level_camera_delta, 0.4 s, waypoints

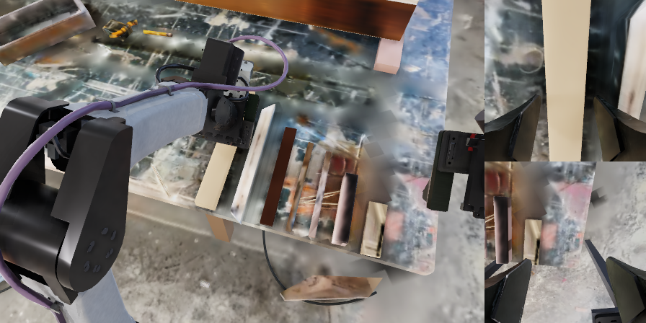R 293 468 181, 8 84 54, 99 1 -15, 85. L -54 599 369, 14 87 48, 96 0 -28, 61. Camera 624, -4 89 46, 100 4 0

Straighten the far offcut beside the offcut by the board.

R500500500500500500501 L499455501510501497502
